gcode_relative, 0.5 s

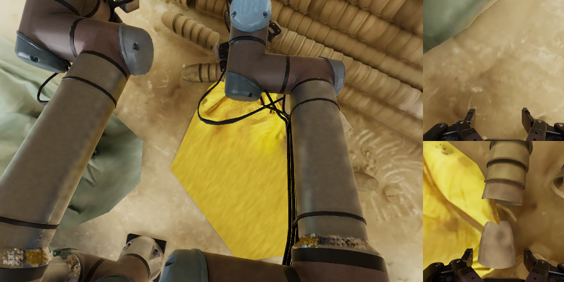R 693 -55 50, 3 -8 -100, 96 29 1, 78. L 663 301 141, -1 -1 -100, 89 46 -1, 72. Camera 425 -35 744, 2 9 -100, 17 -98 -9

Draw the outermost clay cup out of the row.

T1 G91 G1 X-0.1 Y-0.9 Z-9.4 A0.0 B0.0 C0.0 S73.0
T2 G91 G1 X0.0 Y0.0 Z0.0 A0.0 B0.0 C0.0 S72.2
